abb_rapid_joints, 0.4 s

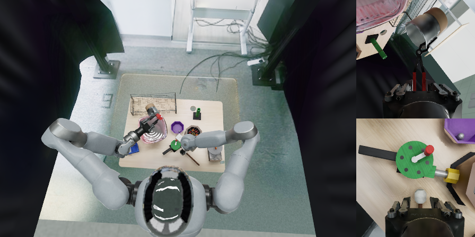R joints 9 66 -95 103 118 -39 42, 306 -67 32, 2 2 -100, 76 -64 0, 43. L joints -43 -38 145 -122 149 27 59, 456 132 324, 77 -62 -17, 58 56 59, 28. Camera 13 -20 1427, 37 1 -93, 5 -100 1
T_ROB_R: MoveAbsJ [9.0,65.6,-95.2,103.2,117.8,-38.6,41.9], vmax, fine, tool0;
T_ROB_R: g_MoveTo 43.4;
T_ROB_L: MoveAbsJ [-43.3,-37.8,145.3,-122.0,148.8,26.7,58.8], vmax, fine, tool0;
T_ROB_L: g_MoveTo 28.2;

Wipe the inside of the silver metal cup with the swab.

T_ROB_R: MoveAbsJ [13.2,54.2,-104.6,116.8,102.6,-23.8,38.2], vmax, fine, tool0;
T_ROB_R: g_MoveTo 43.8;
T_ROB_L: g_MoveTo 0.0;
